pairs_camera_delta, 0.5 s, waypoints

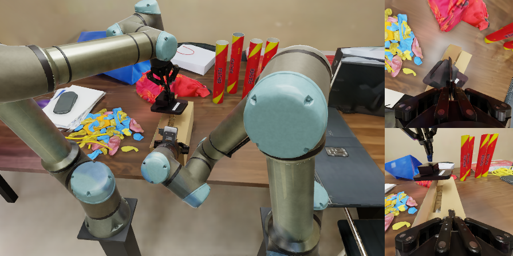R -66 55 958, 10 -17 98, 98 17 -7, 0. L -99 -158 1007, 15 72 68, 94 -32 13, 7. Camera 822, 0 -75 -66

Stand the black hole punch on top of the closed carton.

R: position x=+0 y=+0 z=+0 rotation rx=+0.0 ry=-0.1 rz=+0.1 grip=-1 | L: position x=+7 y=+22 z=-14 rotation rx=+0.0 ry=-2.5 rz=-3.0 grip=-7
